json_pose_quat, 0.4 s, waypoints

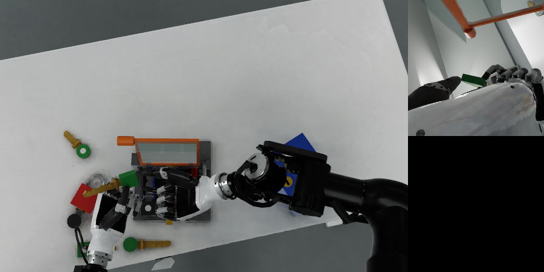R 374 92 223, 57 82 1, -34 24 -91, 50, tips -18 110 203, -17 182 218, -32 110 174, -53 115 167, -72 125 156. L 376 133 222, 51 -55 66, 81 7 -58, 10, tips 30 118 189, 33 166 199, 39 126 148, 60 131 142, 81 134 135. Camera 170 16 1276, 25 -6 -97, -24 -97 0
{"right": {"position": [0.374, 0.092, 0.223], "rotation": [0.706, -0.613, 0.349, -0.064], "gripper": 0.050, "thumb": [-0.018, 0.110, 0.203], "index": [-0.017, 0.182, 0.218], "middle": [-0.032, 0.110, 0.174], "ring": [-0.053, 0.115, 0.167], "little": [-0.072, 0.125, 0.156]}, "left": {"position": [0.376, 0.133, 0.222], "rotation": [0.604, -0.009, 0.415, -0.680], "gripper": 0.010, "thumb": [0.030, 0.118, 0.189], "index": [0.033, 0.166, 0.199], "middle": [0.039, 0.126, 0.148], "ring": [0.060, 0.131, 0.142], "little": [0.081, 0.134, 0.135]}}

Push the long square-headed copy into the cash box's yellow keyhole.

{"right": {"position": [0.374, 0.091, 0.223], "rotation": [0.706, -0.613, 0.350, -0.064], "gripper": 0.056, "thumb": [-0.018, 0.111, 0.203], "index": [-0.017, 0.181, 0.218]}, "left": {"position": [0.385, 0.136, 0.219], "rotation": [0.670, 0.156, 0.433, -0.583], "gripper": 0.000}}
